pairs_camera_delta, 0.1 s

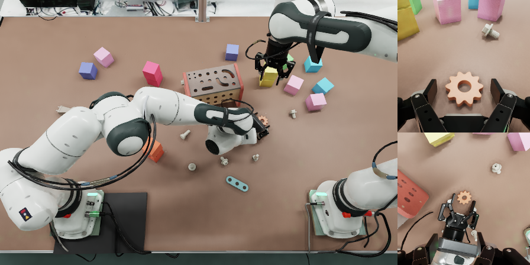R 273 -201 913, 1 65 76, 87 36 -33, 60. L 301 -57 1119, 71 -32 62, 59 75 -29, 80. Camera 1040, 0 -35 -94

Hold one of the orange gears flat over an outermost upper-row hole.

R: position x=+0 y=+0 z=+0 rotation rx=-0.1 ry=-0.1 rz=+0.0 grip=-1 | L: position x=-1 y=+1 z=-2 rotation rx=+0.1 ry=-0.1 rz=+0.3 grip=-1
